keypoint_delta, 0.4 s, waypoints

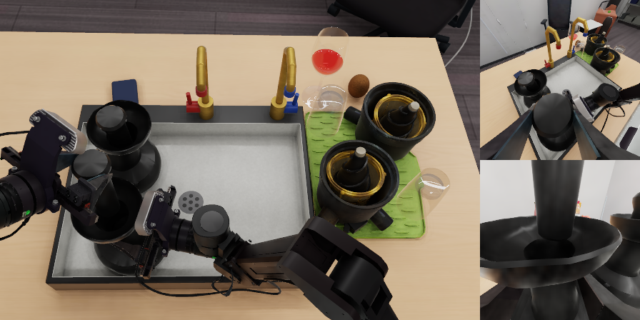R -198 750 298, -98 2 21, 21 -1 98, 69. L -202 563 309, 49 55 67, 80 1 -60, 55. Camera 853, 3 87 50, 100 -3 0

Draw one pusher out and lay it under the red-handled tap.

R500500500508500539491500461 L502448497470501521536501473
